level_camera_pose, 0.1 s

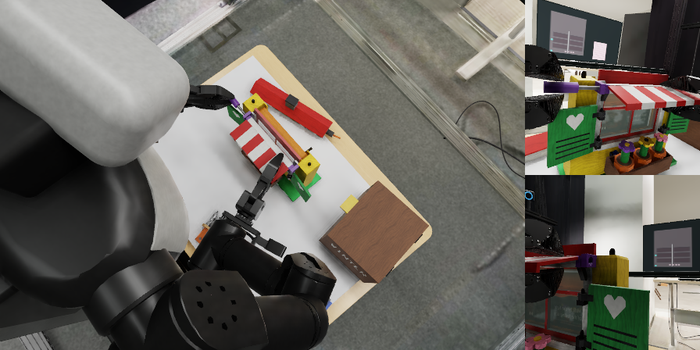R 43 951 286, 52 -3 85, 3 100 2, 15. L -85 949 446, 98 20 2, -19 97 -15, 15. Camera 1142, 0 97 25, 100 0 0
R511738322552497585503600502015 L479737362598520502481597485015

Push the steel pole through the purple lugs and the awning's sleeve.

R511738322552496585503600502000 L479737360598520502481597485000
